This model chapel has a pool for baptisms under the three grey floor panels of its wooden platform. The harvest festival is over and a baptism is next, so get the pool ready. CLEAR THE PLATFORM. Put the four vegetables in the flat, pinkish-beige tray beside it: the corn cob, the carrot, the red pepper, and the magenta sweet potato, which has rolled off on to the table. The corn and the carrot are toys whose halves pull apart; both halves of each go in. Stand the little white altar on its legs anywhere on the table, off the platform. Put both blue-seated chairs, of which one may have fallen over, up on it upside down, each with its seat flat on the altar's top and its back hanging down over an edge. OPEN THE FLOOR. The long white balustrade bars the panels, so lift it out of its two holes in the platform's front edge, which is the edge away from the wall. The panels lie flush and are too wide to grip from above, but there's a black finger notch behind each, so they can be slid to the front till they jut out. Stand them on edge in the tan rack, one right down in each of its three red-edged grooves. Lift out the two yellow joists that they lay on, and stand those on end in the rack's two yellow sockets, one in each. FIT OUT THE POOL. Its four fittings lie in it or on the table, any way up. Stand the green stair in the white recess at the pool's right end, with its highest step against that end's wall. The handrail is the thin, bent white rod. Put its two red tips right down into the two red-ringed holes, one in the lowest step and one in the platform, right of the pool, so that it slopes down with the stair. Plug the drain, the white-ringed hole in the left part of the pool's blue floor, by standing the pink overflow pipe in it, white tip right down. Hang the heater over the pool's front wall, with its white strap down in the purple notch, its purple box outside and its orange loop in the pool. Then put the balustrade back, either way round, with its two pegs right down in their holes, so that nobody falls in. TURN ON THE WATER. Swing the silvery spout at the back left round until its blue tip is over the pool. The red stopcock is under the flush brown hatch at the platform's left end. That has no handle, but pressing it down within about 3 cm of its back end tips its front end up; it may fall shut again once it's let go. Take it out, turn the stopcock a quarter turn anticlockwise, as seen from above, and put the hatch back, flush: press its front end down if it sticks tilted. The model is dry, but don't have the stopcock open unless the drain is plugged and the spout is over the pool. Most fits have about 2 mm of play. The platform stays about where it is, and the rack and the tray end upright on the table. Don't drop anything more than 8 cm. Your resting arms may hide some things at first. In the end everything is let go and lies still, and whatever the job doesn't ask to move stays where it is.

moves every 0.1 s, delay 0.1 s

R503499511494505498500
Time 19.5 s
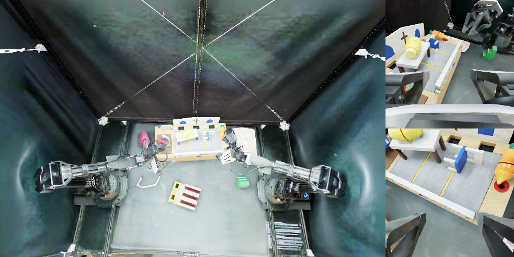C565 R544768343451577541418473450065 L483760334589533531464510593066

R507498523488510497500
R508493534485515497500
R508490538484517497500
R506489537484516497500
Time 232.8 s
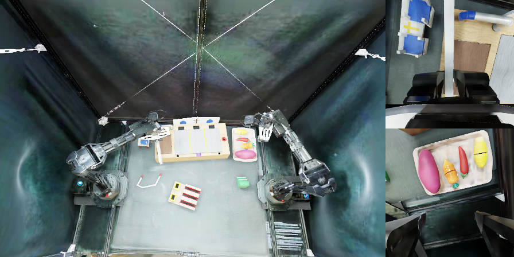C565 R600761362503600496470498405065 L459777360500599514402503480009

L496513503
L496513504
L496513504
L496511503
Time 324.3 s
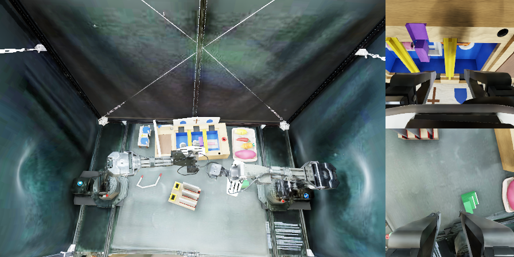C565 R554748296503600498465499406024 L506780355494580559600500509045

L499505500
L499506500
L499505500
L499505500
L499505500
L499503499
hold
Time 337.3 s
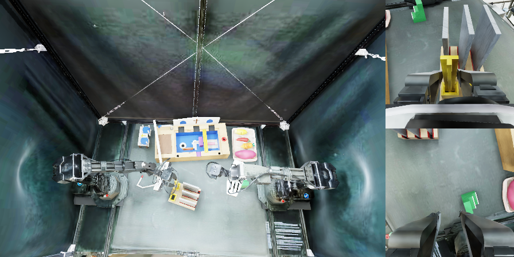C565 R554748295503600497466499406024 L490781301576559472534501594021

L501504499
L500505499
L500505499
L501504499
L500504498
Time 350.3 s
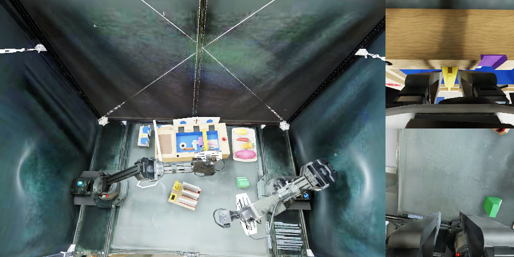C565 R562748261504600499513498401024 L529791357492572569600501510021

L499500500501500500480
L500500500500500500480
L499481500
L499462500
L495444498
L491432496
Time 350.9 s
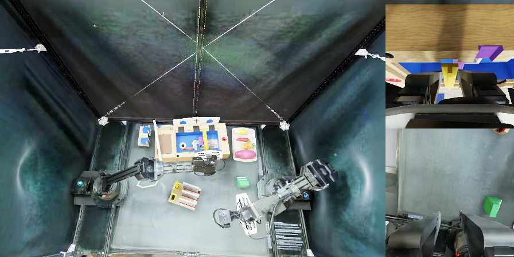C565 R562748261504600499513498401024 L529786357490572569599504510021

L486425493
L481424490
L479425487501501497490
L479425485500501497490
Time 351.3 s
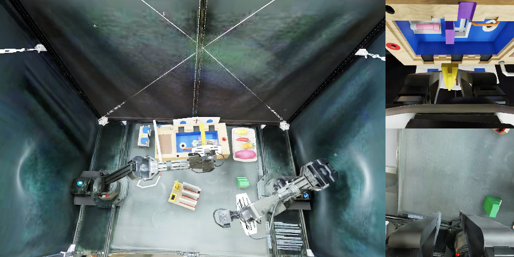C565 R562748261504600499513498401024 L524765356490572568599504511021

L480429479498501493490
L481432474495501489490
L487452471492500484490
L493471468489500481490
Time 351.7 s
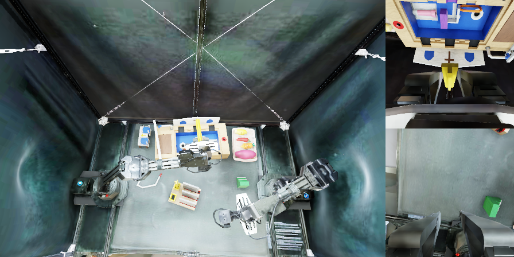C565 R562748261504600499513498401024 L517744350495575565599496512021

L496487466488500481490
L497494467487499481490
L495496465486498482490
L494497465485498483490
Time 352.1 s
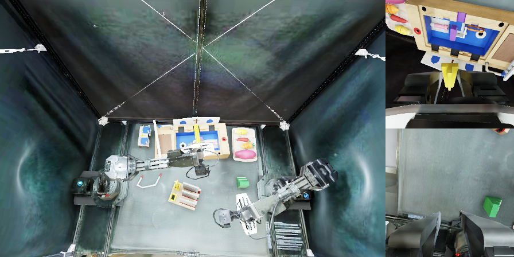C565 R562748261504600499513498401024 L516738340511583554596476517021

L492497465485497484490
L492498464484496484490
L490499463484496484490
L489500463483495485490
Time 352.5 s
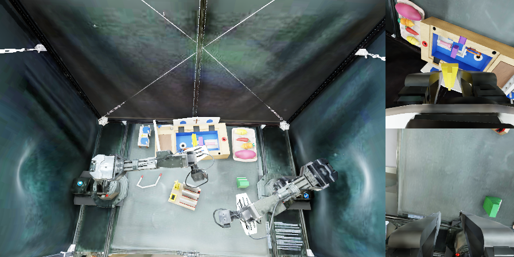C565 R562748261504600499513498401024 L513738330525588540588462529021

L488500463482495486490
L487501464482494487490
L486501465482494488490
L486501465482493489490
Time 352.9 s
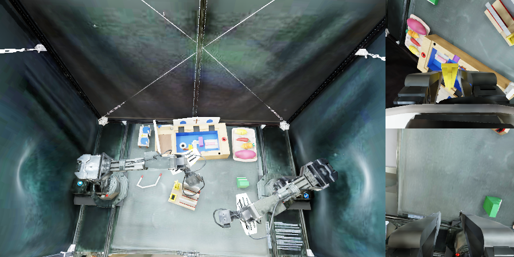C565 R562748261504600499513498401024 L509737319538589525577455545021

L486501465481493490490
L485503465480493491490
L484503467480493491490
L483504467480493491490
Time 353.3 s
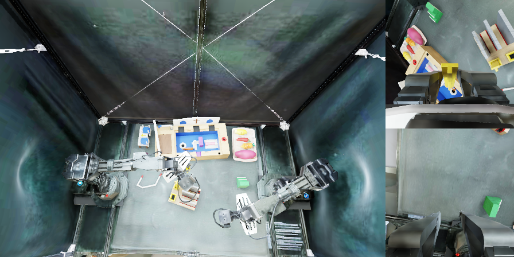C565 R562748261504600499513498401024 L503736309547588510566457562021

L483504468480492492490
L484504469480492493490
L483505470480492494490
L483506471480492495490
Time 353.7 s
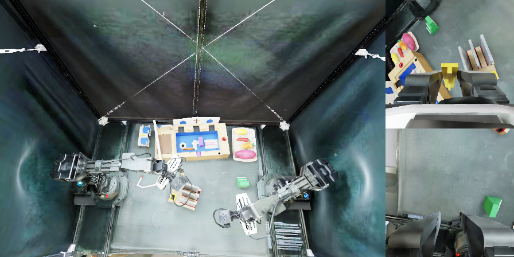C565 R562748261504600499513498401024 L497736300556583496554467578021

L483506472479491495490
L483506472479491496490
L483512474479491496490
L483517474479492497490
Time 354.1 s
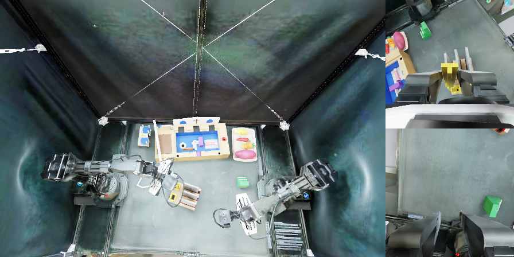C565 R562748261504600499513498401024 L491736292563576484541484590021

L488530480484494498490
L493540486489496499490
L496547489493498500490
L498534492495499500490
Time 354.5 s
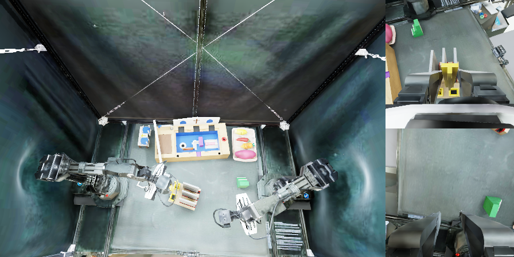C565 R562748261504600499513498401024 L486745287568570477533499594021

L499534494
L500536496
L500538497
L501536497
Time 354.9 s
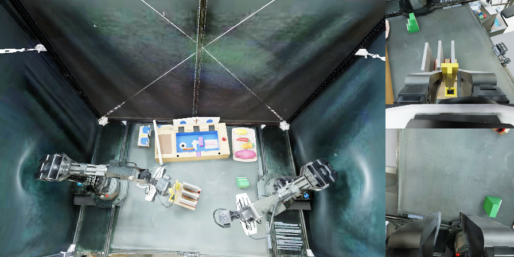C565 R562748261504600499513498401024 L485754286569568475533501594021

L500528497
L500525497
L500522497
L500522498
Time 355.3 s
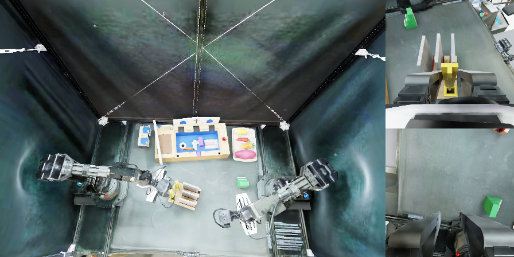C565 R562748261504600499513498401024 L486761286569568475533501594021

L500521498
L500520498
L499519498
L499519497
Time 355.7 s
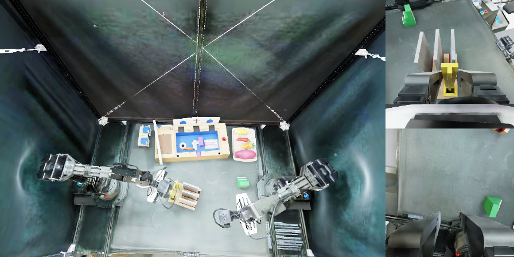C565 R562748261504600499513498401024 L486764286569568475533501594021

L499518497
L500514498
L499512498
L499511498
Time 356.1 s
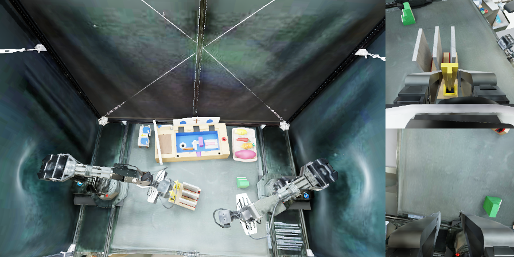C565 R562748261504600499513498401024 L486766286569568475533501594021

L499511498
L499511498
L498511497
L499510498
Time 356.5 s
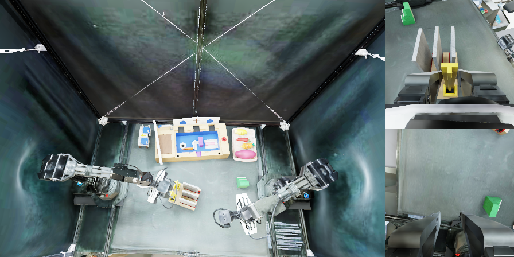C565 R562748261504600499513498401024 L486767286569568475533501594021

L499510498
L499510498
L499510498
L499510498
L499510497
L499508498
L498508498
L499506498
L499506499
L499506499
L499506498
L499506498
L499506499
L499506498
L499506498
L499506498
L499506499
L499510499
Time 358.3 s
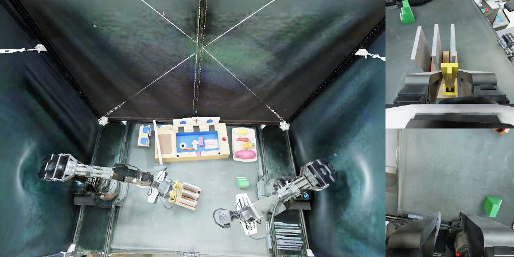C565 R562748261504600499513498401024 L486768286568568475533502594022

L499514498
L499516499
L499516498
L499518499
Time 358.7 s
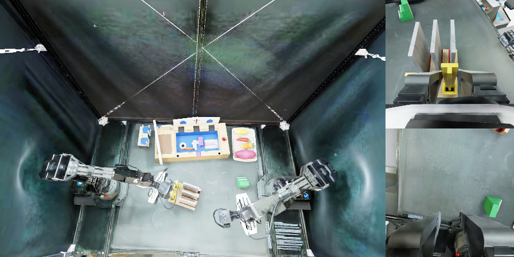C565 R562748261504600499513498401024 L486771286568569475533502594022

L499519499
L499516499
L499514499
L499514499
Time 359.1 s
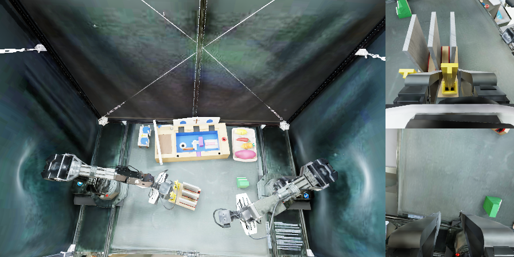C565 R562748261504600499513498401024 L486775286568568475534501594022

L499513499
L498513499
L498513499
L499510499
